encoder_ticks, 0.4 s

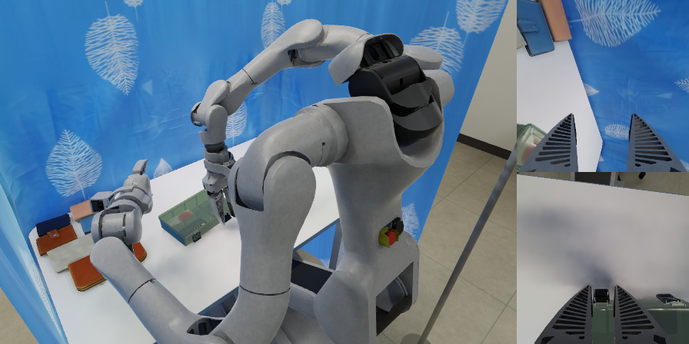R joints 31 -5 -124 -85 9 25 59, 373 61 33, -13 -2 -99, -13 99 0, 39. L joints 92 23 -28 -121 -136 40 40, 524 236 177, 81 -50 -31, 26 -16 95, 94. Camera -309 504 756, 63 -53 -56, -64 -77 0
2402,1993,639,1080,2156,2331,2723,39,3100,2306,1729,676,502,2505,2504,94

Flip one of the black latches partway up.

2479,1969,613,816,2070,2056,2652,40,3100,2306,1729,676,502,2505,2504,95
